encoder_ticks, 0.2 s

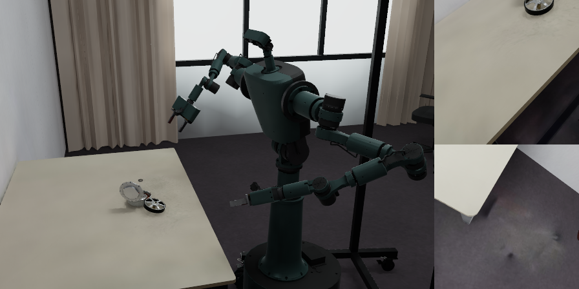R joints 53 -12 95 138 8 -52 -133, 431 -537 119, 56 -6 -83, 33 -90 29, 86. L joints -28 -22 52 -130 5 -12 -34, 512 433 141, 72 -59 -37, -69 -62 -38, 86. Base. Camera 1098 1657 844, -36 -87 -34, -92 38 0
2647,1912,3134,3623,2135,1452,536,86,1727,1792,2637,573,2107,1909,1665,86,0,0,2048

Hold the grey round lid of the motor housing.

2647,1912,3134,3623,2135,1452,536,86,1751,1873,2575,587,2087,1850,1635,86,0,0,2048
